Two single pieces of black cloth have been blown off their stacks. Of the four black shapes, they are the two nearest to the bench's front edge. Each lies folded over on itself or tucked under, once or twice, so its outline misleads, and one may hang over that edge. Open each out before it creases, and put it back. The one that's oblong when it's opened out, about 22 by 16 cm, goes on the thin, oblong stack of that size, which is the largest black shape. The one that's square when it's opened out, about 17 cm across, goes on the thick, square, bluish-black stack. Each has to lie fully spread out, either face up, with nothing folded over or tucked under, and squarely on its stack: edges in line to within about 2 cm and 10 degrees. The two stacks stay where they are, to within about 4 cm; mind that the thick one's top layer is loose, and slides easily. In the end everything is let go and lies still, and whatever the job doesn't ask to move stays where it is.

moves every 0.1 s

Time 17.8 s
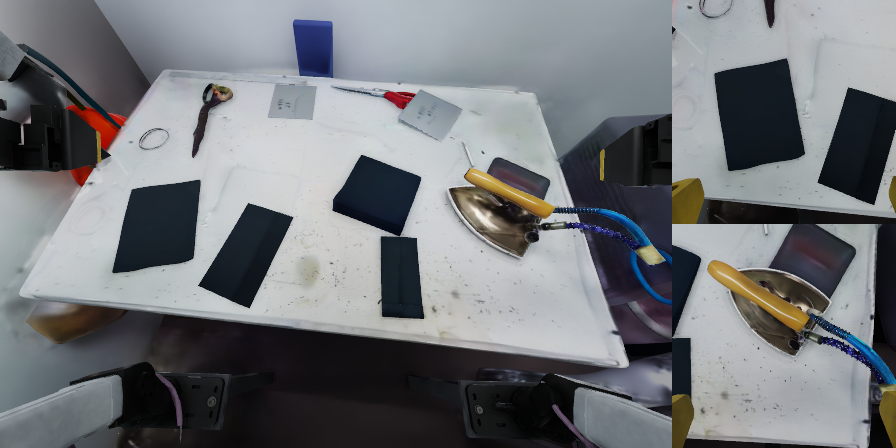C563 R594570299503590543600499495094 L415565303503587549600497498095

L510511497499502500500
L519522494498505500500
L519522493499505500500
L522520493500505500500
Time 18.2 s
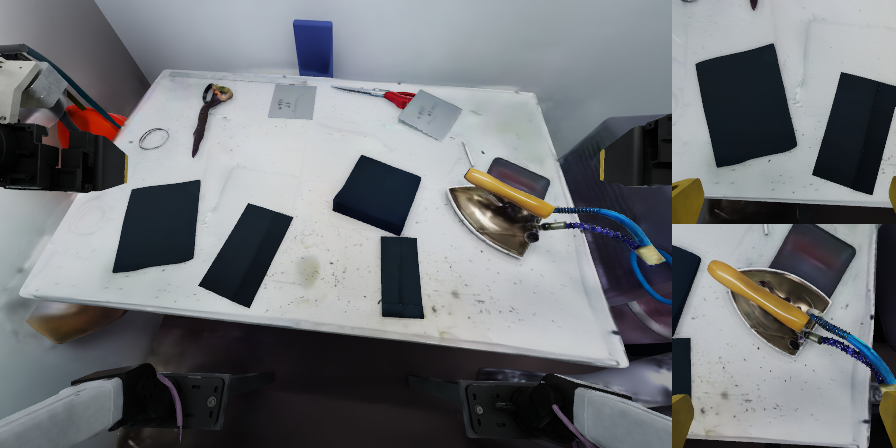C563 R594570299503590543600499495094 L419573301506589545600497493095

L523520494502504500500
L528526493501505500500
L520519495501503500500
L518518497502503500500
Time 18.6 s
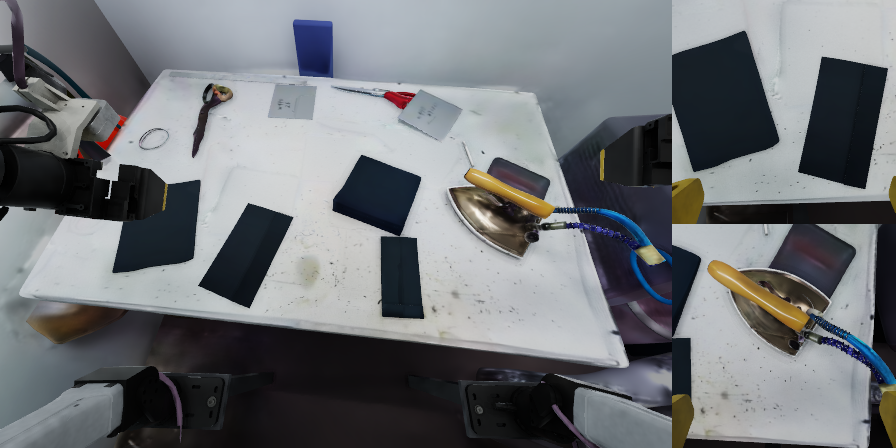C563 R594570299503590543600499495094 L427581298509590543599497486095

L520520497502503500500
L527527493500505500500
L520519495501503500500
L519519497501502500500
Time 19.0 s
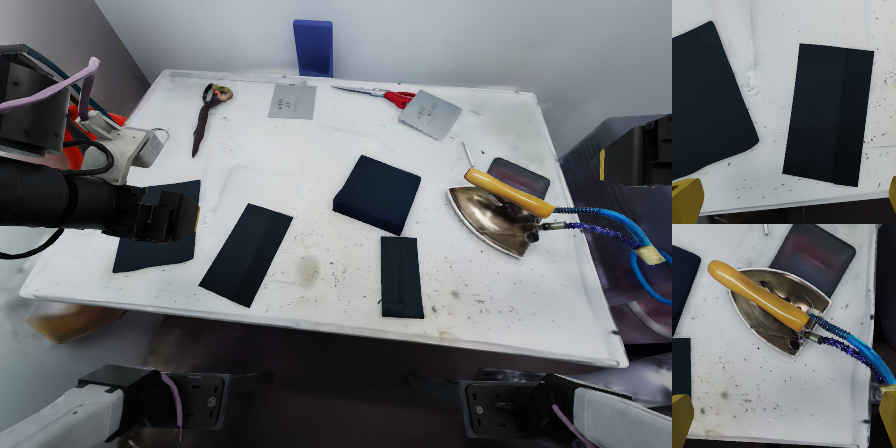C563 R594570299503590543600499495094 L435590296511591541598497479095

L521521497502503500500
L527527493500505500500
L520520495500503499500
L519519497501502499500
